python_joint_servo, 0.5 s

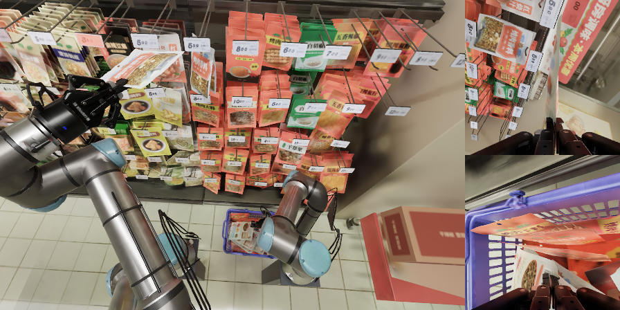R joints 63 27 97 -204 -60 -204, 311 -119 280, 9 52 -85, -8 -85 -52, 4. L joints 126 -123 109 -166 -163 -292, 253 295 1596, 80 -60 0, 22 30 93, 4. Camera -129 43 1941, 53 1 -85, 5 -100 2
right.servo_j([1.095, 0.479, 1.695, -3.567, -1.042, -3.558])
right.gripper.move(0.004)
left.servo_j([2.204, -2.152, 1.899, -2.890, -2.846, -5.094])
left.gripper.move(0.004)

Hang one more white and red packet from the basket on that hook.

right.servo_j([1.164, 0.421, 1.785, -3.632, -1.028, -3.481])
right.gripper.move(0.000)
left.gripper.move(0.000)
